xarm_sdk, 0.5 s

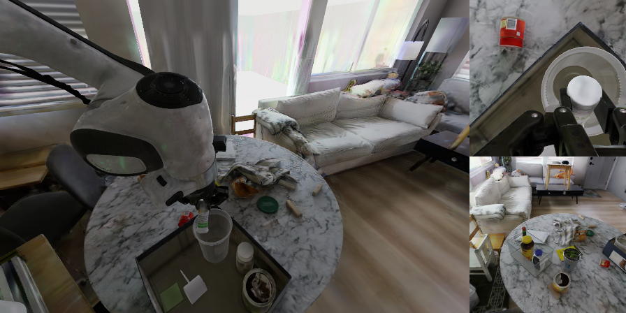R 453 -268 227, 25 21 -95, 57 -82 -3, 27. Camera 240 -518 606, 67 47 -57, 58 -82 0
arm.set_servo_cartesian([453.4, -267.9, 226.8, -178.1, -18.7, 34.0])
arm.set_gripper_position(260)

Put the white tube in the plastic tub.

arm.set_servo_cartesian([460.5, -284.1, 226.1, -179.9, -19.1, 33.5])
arm.set_gripper_position(0)
